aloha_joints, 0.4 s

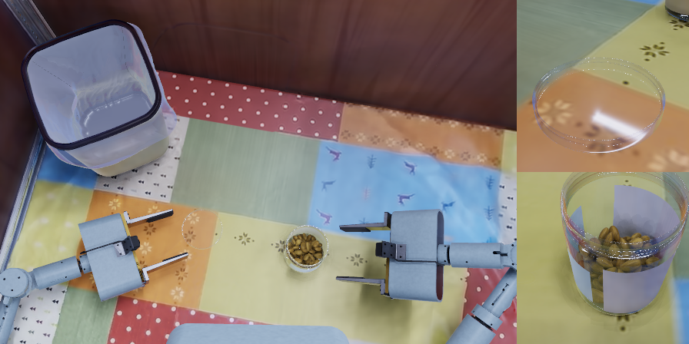R joints 144 -103 -57 -101 41 124 -94, 360 -165 136, 7 84 -53, 100 -8 0, 88. L joints -112 -81 97 -108 -82 59 83, 402 177 54, 37 -90 -23, -92 -38 1, 88. Camera 202 -1 1206, 28 1 -96, 2 -100 0
[-1.960, -1.408, 1.691, -1.883, -1.432, 1.032, 1.443, 1.00, 2.519, -1.805, -0.987, -1.754, 0.723, 2.160, -1.633, 1.00]

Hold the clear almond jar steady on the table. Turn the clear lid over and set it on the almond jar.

[-1.971, -1.420, 1.700, -1.850, -1.433, 1.027, 1.469, 1.00, 2.487, -1.785, -0.988, -1.674, 0.796, 2.094, -1.674, 1.00]
